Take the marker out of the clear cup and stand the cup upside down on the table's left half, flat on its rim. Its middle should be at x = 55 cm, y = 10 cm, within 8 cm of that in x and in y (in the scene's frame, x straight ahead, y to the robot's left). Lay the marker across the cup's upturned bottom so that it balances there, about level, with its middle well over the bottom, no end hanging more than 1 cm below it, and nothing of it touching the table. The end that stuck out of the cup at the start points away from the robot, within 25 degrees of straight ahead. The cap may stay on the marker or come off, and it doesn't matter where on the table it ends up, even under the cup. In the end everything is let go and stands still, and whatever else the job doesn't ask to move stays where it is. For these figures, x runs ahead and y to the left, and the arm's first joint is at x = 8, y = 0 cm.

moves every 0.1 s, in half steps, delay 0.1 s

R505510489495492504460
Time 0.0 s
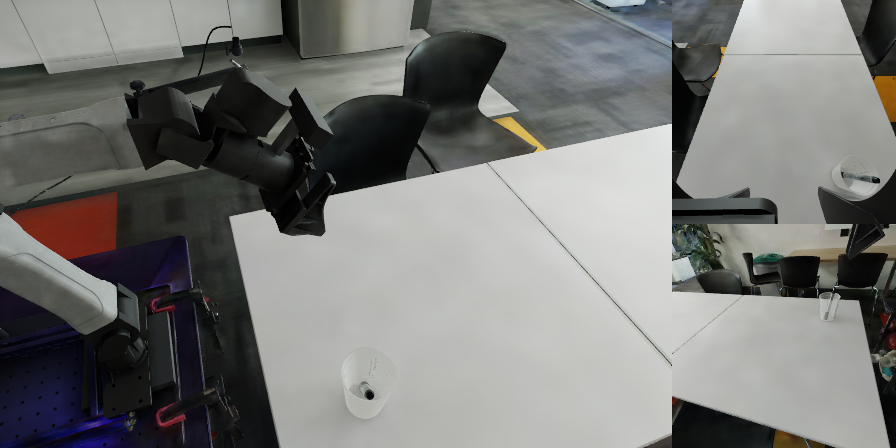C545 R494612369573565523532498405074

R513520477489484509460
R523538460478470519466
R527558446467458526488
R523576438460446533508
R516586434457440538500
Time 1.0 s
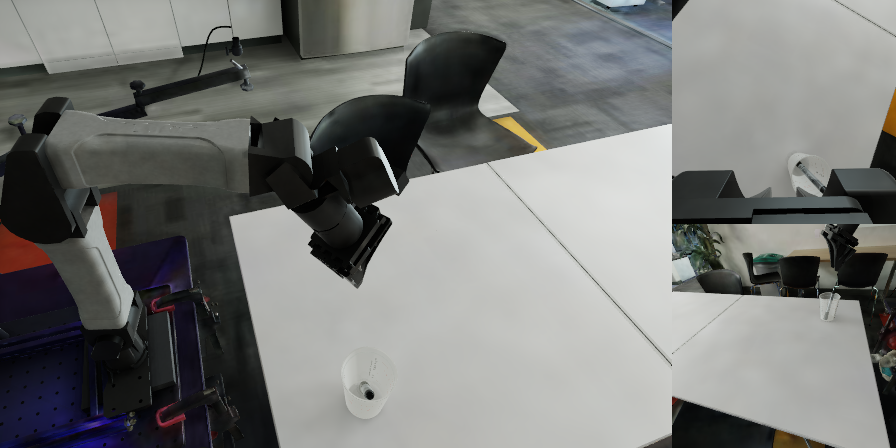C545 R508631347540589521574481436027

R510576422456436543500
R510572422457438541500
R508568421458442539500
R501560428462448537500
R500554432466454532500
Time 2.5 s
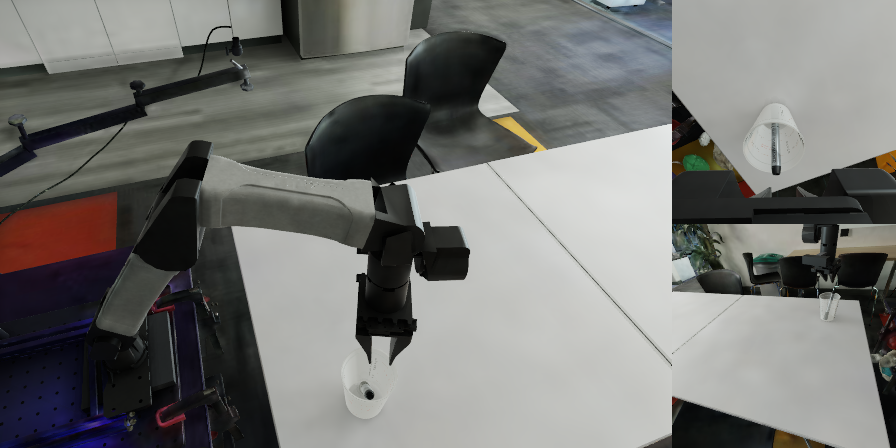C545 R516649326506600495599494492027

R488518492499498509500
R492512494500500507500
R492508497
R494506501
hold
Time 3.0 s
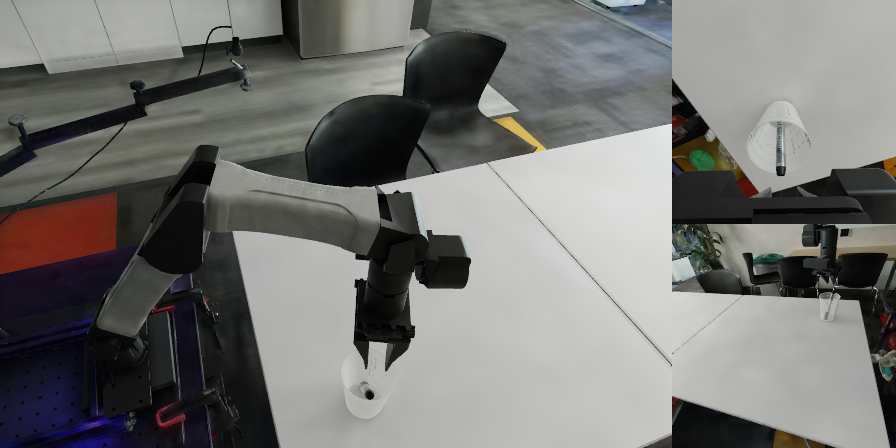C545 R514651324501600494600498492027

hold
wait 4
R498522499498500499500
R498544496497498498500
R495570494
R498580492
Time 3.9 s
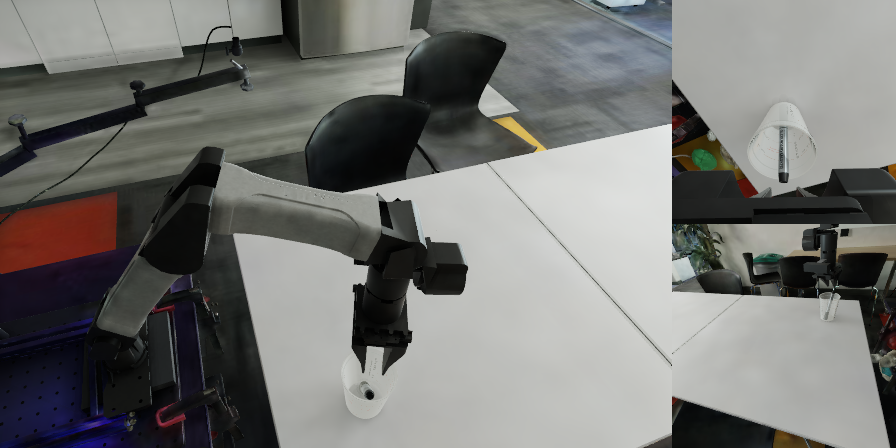C545 R512658324498600494600502492027

R510568492496498492500
R520558492498498489500
R520546492497500491500
R515542493499500494500
R507532493
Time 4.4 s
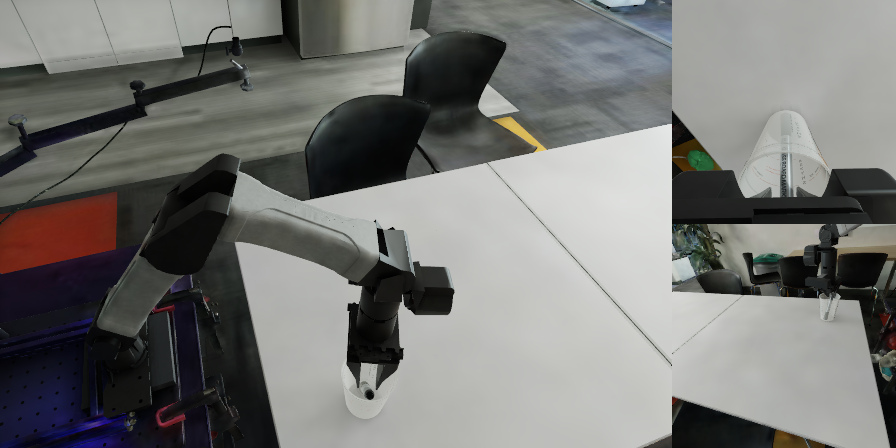C545 R513667324501600493600499493027

R502522494
R499514494
R496514495
R495512497
R497508498
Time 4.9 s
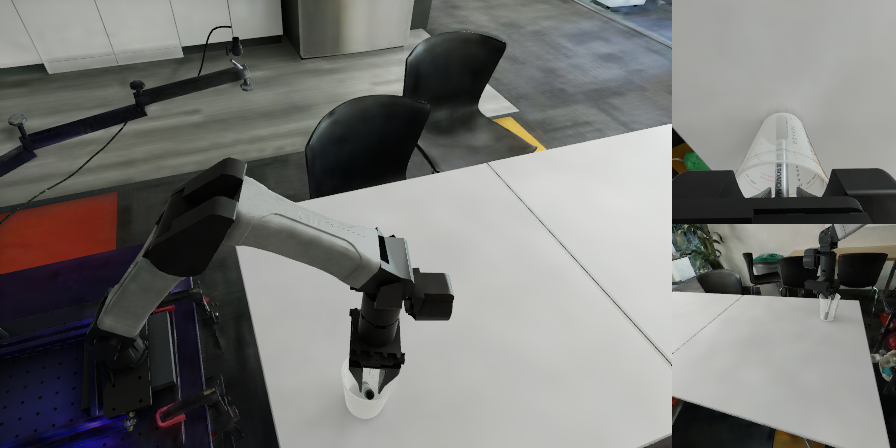C545 R513670323502600493600498493027

R498504499500500500495
R500502500500500500495
R498500499500500500490
R500498500500500500490
R500498500500500500495
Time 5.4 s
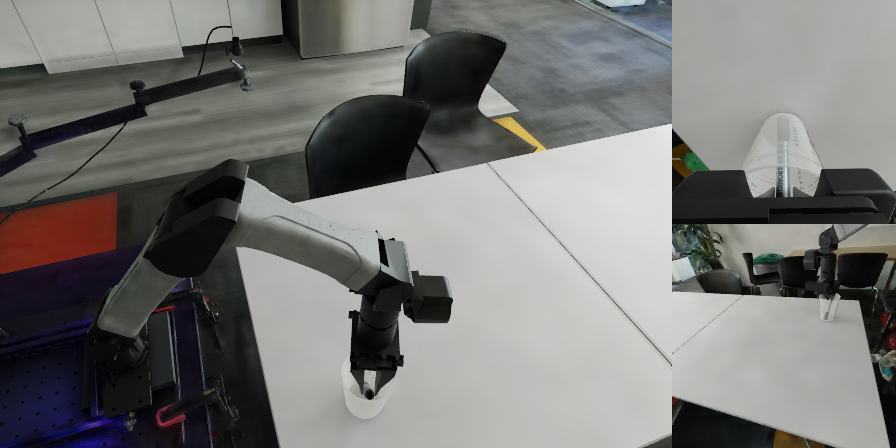C545 R513670323501600492600498493014

R500498500500500500493
R500498500500500500495
R500498500500500500495
R500498500500500500505
hold
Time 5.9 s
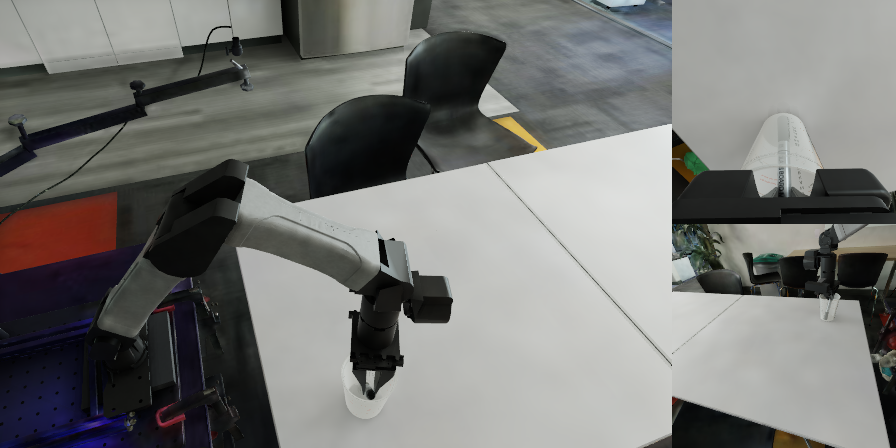C545 R513670323501600492600498493013

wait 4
R500470500499500497500
R498442499
R499402497499500494500
R507362497499500487500
R509334497498500482500
R502324497497500483500
R488328511502496482500
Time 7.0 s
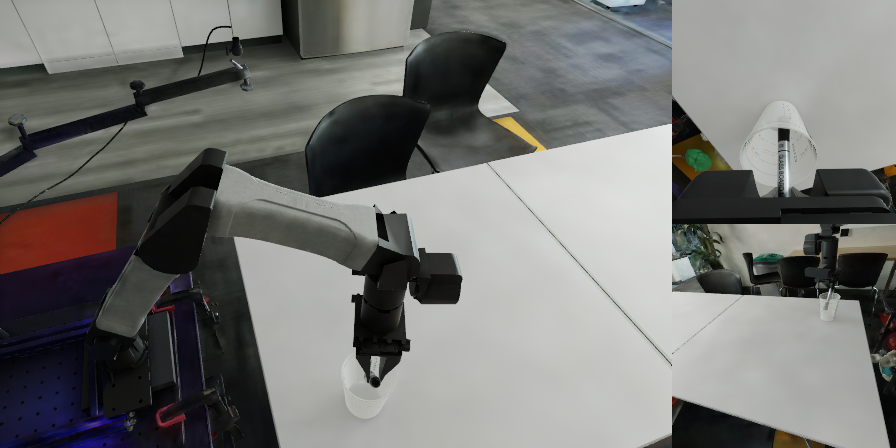C545 R515651322506599492600493493013

R471338524509490484500
R448348559524478480500
R438350591538468470500
R430354617548460465500
R429364635553454461500
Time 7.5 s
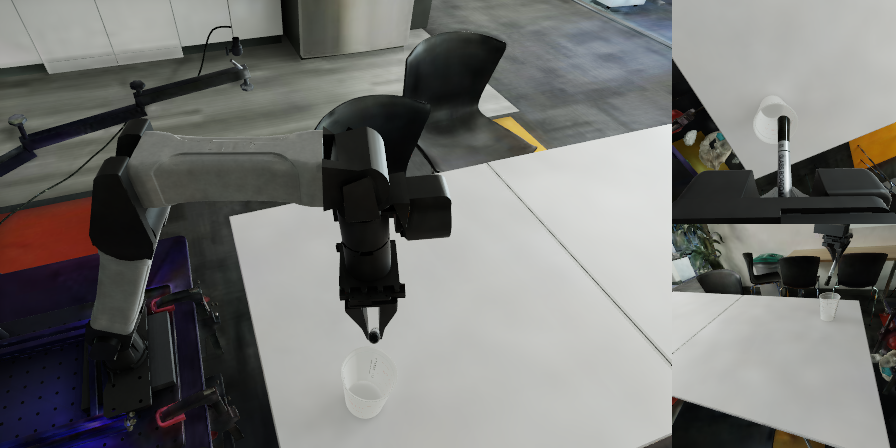C545 R509622329524597505597476501013

R426410650558448472500
R422454660563446483500
R425524655560448500500
R438568647557452512500
R452602630550458520500
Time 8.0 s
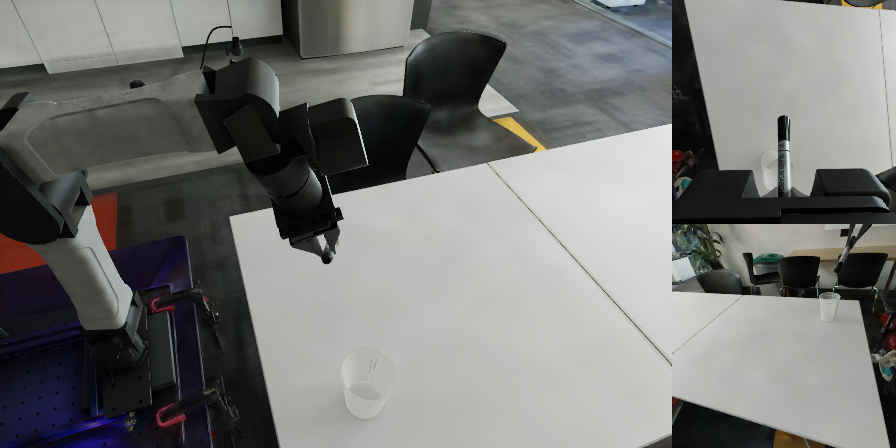C545 R492617353522588543593468518013

R463612618544462521500
R469614609541466521500
R472616607540466523500
R472622607540468523500
R469624605540468523500
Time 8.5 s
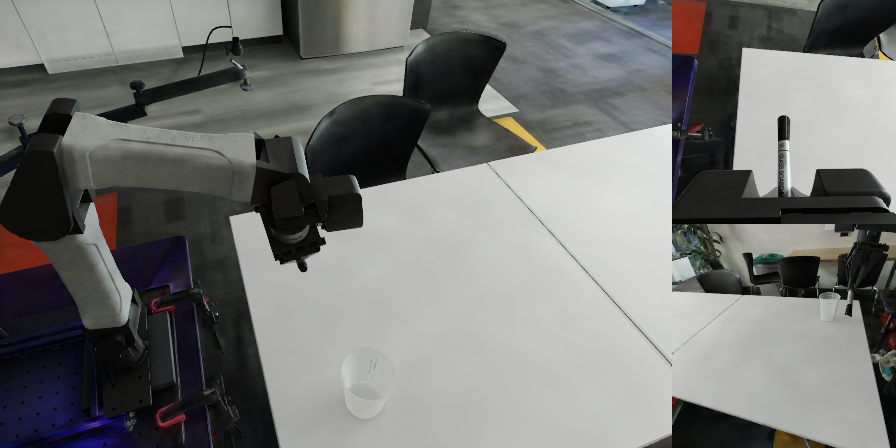C545 R481644370490578562594486532013

R467620604540468523500
R470616603540470523500
R475608597538472519500
R474600591536476518500
R478584577533480513500
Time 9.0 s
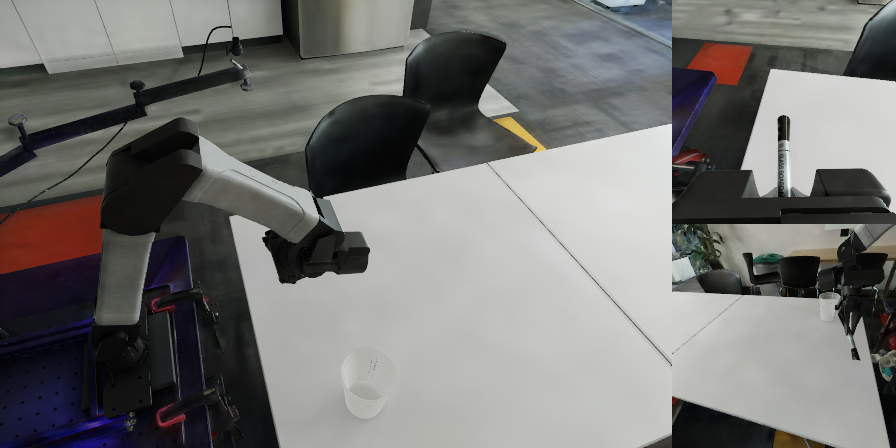C545 R473670384462561569588501547013

R482574568529484510500
R495560553525490503500
R508552542521494498500
R516534533517498492500
R520526528514498490500
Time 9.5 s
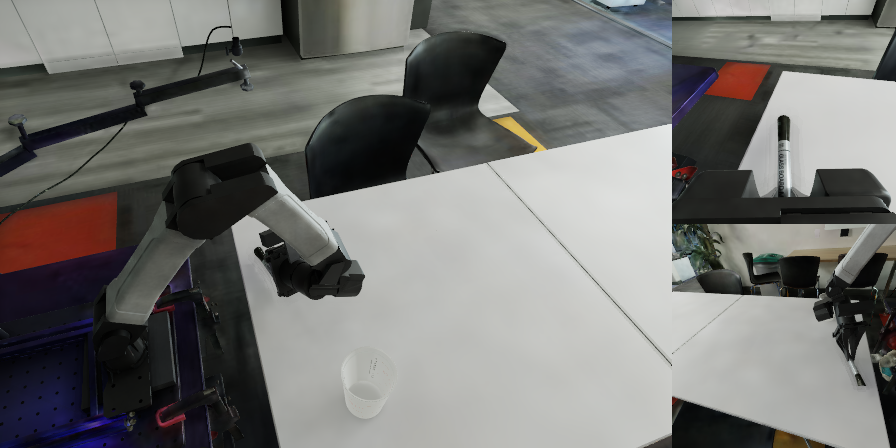C545 R468686390452551572584504553013

R517510524511498491500
R514500522510500492500
R514500519507498493500
R512500518507498493500
R512500518506498495500
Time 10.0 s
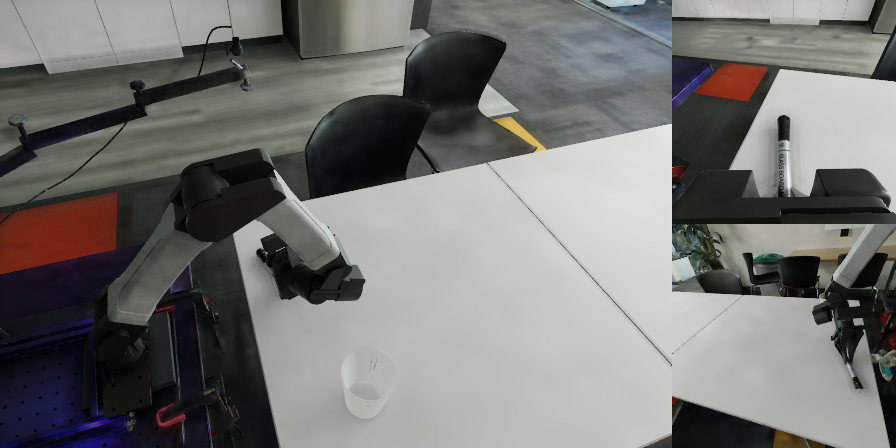C545 R469687391453550573585502553013

R512500518506498495500
R509500516505498496500
R505500511
R501500506
hold
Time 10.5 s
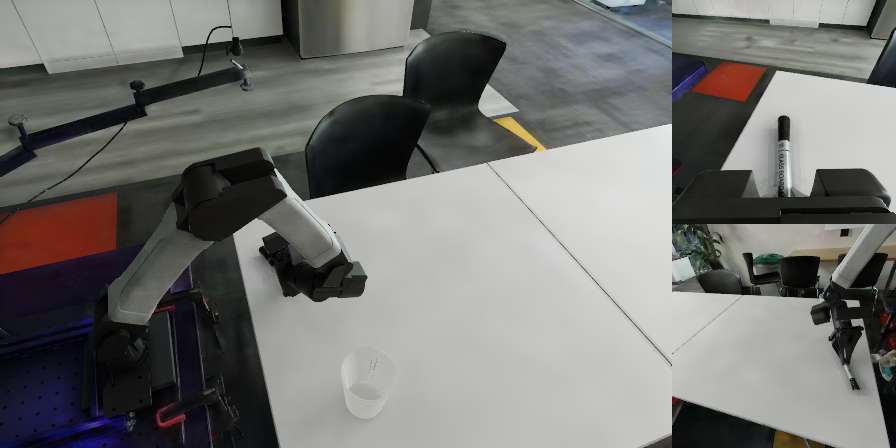C545 R470687393454549574584498554013

hold
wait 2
R497500498500500500514
R497500498498500499514
R497500498498500499510
R495500497
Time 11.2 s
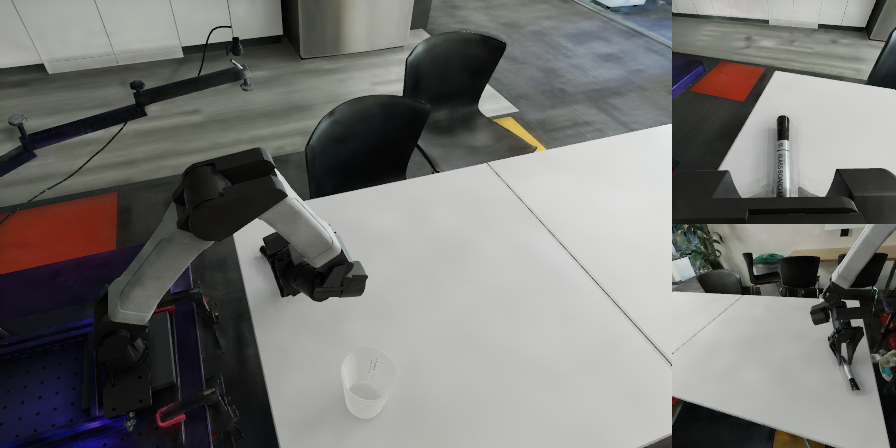C545 R471687393454549574584497554026

R493498495
R495498494
R496498495
R501470496
R503444495497502501500
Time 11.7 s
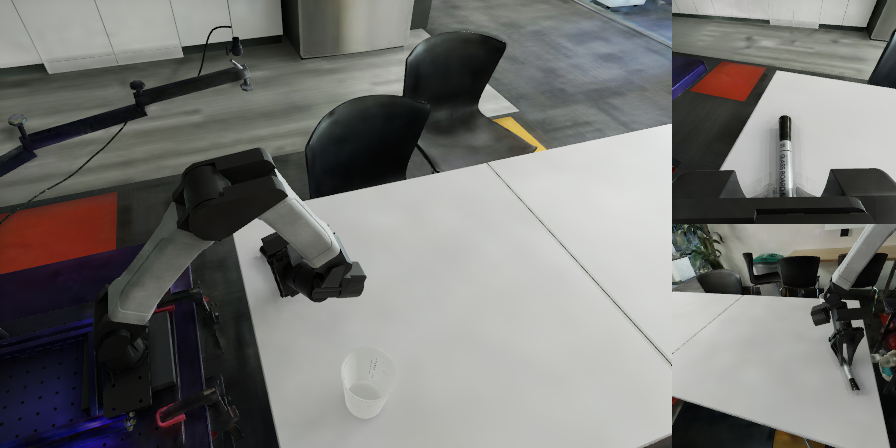C545 R470688393454549574584498554026

R517418465485510494500
R530404438472520491500
R544410401456530487500
R550428371443538488500
R549446354433542488500
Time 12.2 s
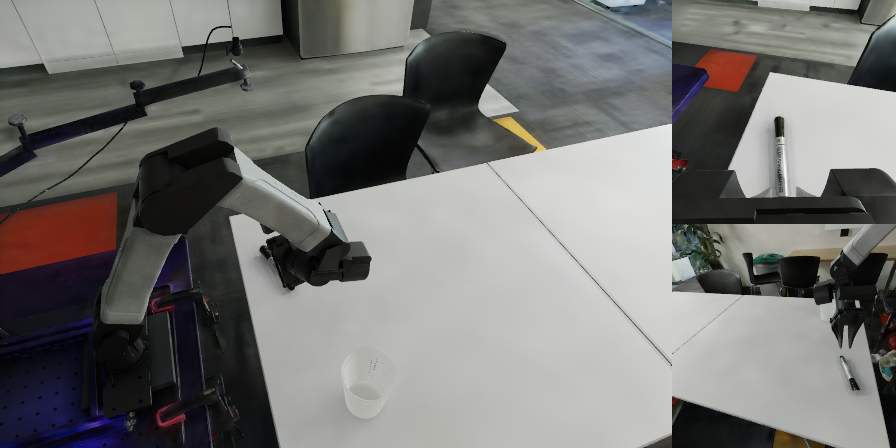C545 R477671384468563570589495545026

R545454349429544490500
R545452349429544487500
R554444348428544485500
R560436349430544481500
R561434351431544480500
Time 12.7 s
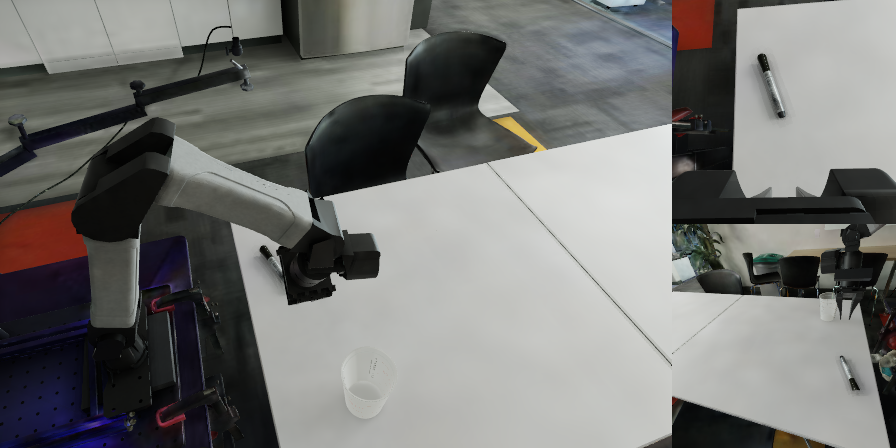C545 R487663359490589544598501521026

R553436359438542481500
R546440369441540484500
R539444383448534484500
R535446396454532485500
R527454412462526488500
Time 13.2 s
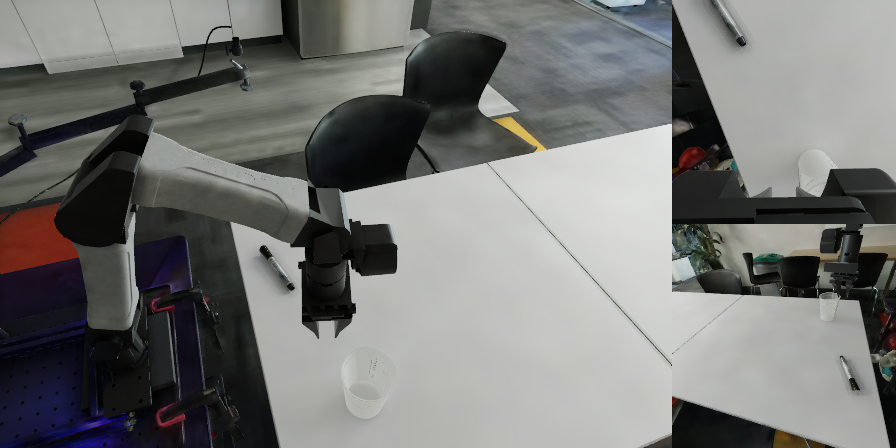C545 R497655338506599511600494502026

R525458425469524488500
R517468444476518493500
R512476455482514495500
R509482470488510497500
R505488479494508498500
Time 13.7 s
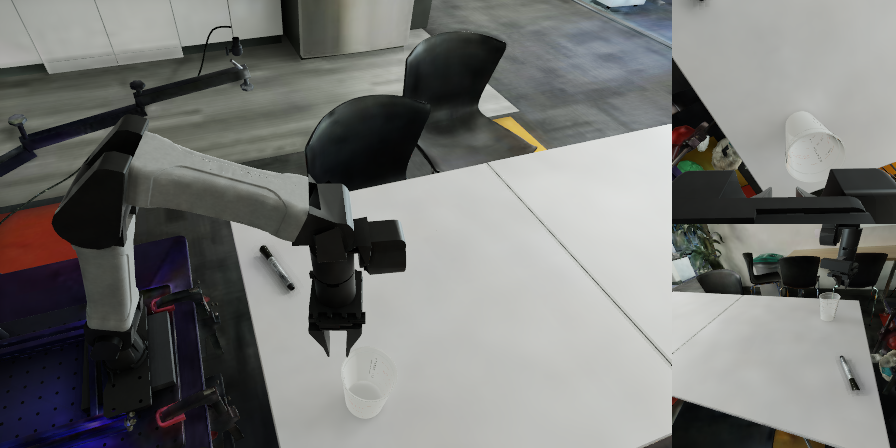C545 R500651329512599497599488495026

R503492485496506499500
R503492488498506499500
R503492488
R505492489
R504494491
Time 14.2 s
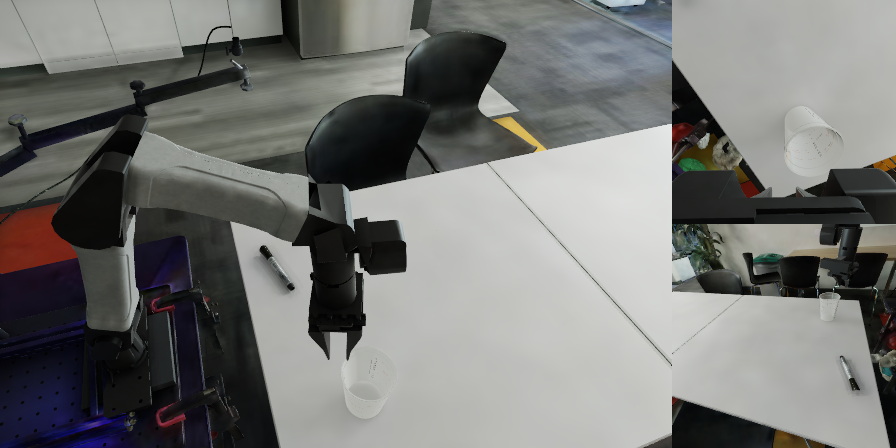C545 R501650328513599495599487493026

R502498494
hold
R497504501
hold
hold
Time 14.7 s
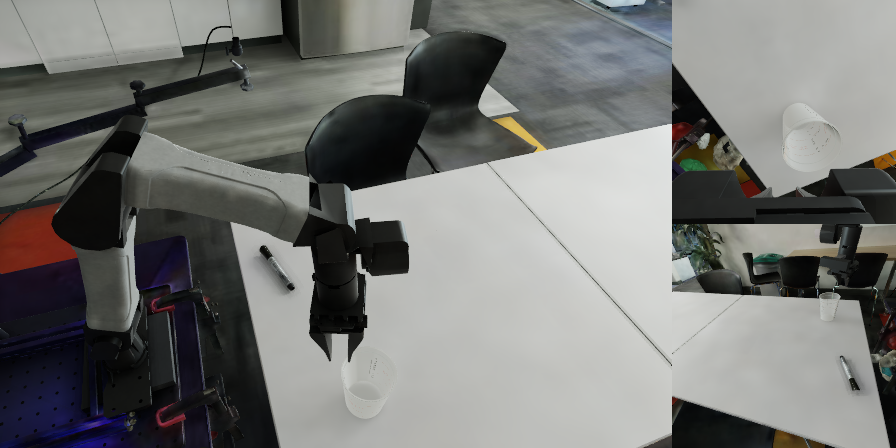C545 R501650327512599495599487492026

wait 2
R504526498
R507550497
R509580497
R508600496
R512594496
R517578497
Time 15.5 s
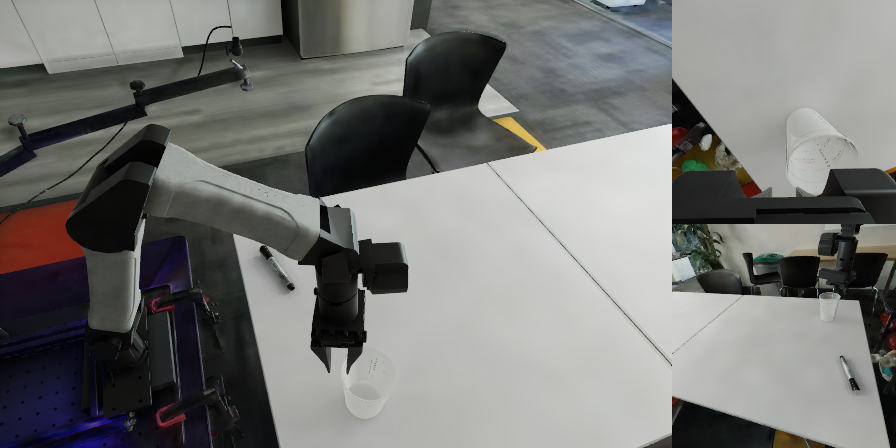C545 R500663327509599494599491491026

R521554498498498492500
R518540498498498492500
R513526499500498493500
R506518499
R500512500501498498495
